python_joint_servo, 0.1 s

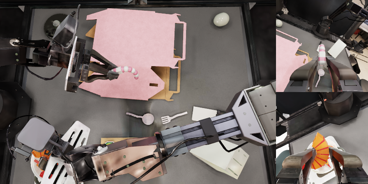R joints 16 41 -40 -23 45 52, -130 218 194, 6 75 -66, 90 -32 -29, 24. L joints 22 -17 50 -109 32 98, 64 56 223, -12 -94 -31, -90 -3 43, 14. Camera -107 -8 698, 24 1 -97, -1 -100 -1
right.servo_j([0.276, 0.720, -0.704, -0.400, 0.785, 0.905])
right.gripper.move(0.024)
left.servo_j([0.389, -0.290, 0.870, -1.905, 0.555, 1.706])
left.gripper.move(0.014)

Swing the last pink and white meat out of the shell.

right.servo_j([0.261, 0.792, -0.803, -0.354, 0.766, 0.711])
right.gripper.move(0.000)
left.servo_j([0.397, -0.280, 0.869, -1.907, 0.561, 1.698])
left.gripper.move(0.000)
